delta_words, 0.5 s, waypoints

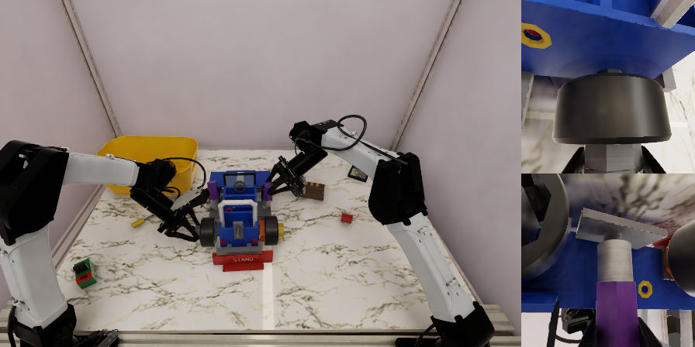R 32 530 551, -76 57 -30, 37 1 -93, 26. L -175 588 437, 72 66 -22, 4 -35 -94, 42. Camera 647, 1 65 76, 100 -1 0

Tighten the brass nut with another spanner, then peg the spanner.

R left 6 down 12 near 1 tipaway 0 close 26 L right 0 tipaway 0 close 42
